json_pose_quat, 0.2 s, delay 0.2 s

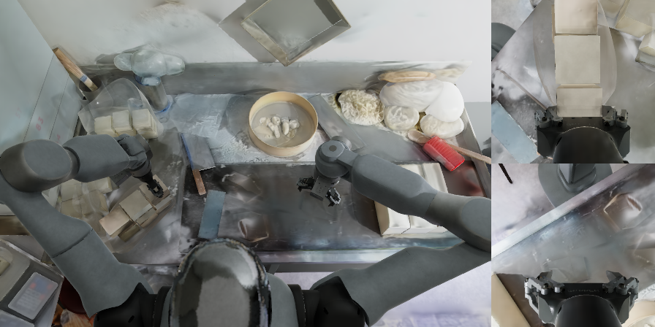R 359 -270 194, 0 0 -100, 50 87 0, 102. L 430 304 119, 0 0 -100, 74 68 0, 78. Camera -30 -33 1236, 45 0 -89, -1 -100 0
{"right": {"position": [0.359, -0.270, 0.194], "rotation": [0.001, 0.258, 0.966, -0.001], "gripper": 0.102}, "left": {"position": [0.430, 0.304, 0.119], "rotation": [0.002, 0.402, 0.915, 0.002], "gripper": 0.078}}

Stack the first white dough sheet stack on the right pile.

{"left": {"position": [0.428, 0.306, 0.115], "rotation": [0.002, 0.404, 0.915, 0.002], "gripper": 0.102}}
